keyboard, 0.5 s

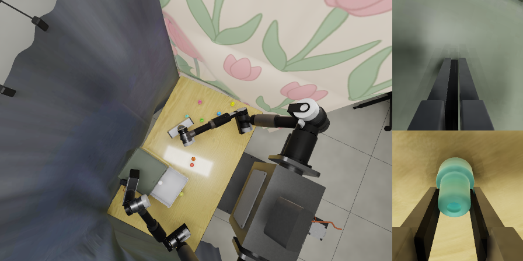R -108 1324 187, -14 97 21, -83 0 -56, 18. L -338 1130 -112, -24 91 35, 28 -28 92, 0. Camera 1359, 0 99 12, 100 0 0

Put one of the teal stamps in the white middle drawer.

R> r19 w1 x18
